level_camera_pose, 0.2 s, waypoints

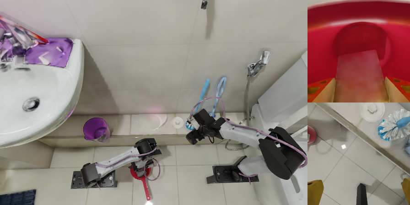R 223 933 305, -18 96 22, 78 0 63, 91. L -109 1335 167, 3 100 1, 44 0 -90, 54. Camera 1185, -1 88 47, 100 1 0
R556733326482596522578500563091 L473834292503600501544500410054

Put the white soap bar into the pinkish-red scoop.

L473834292503600502543501410051
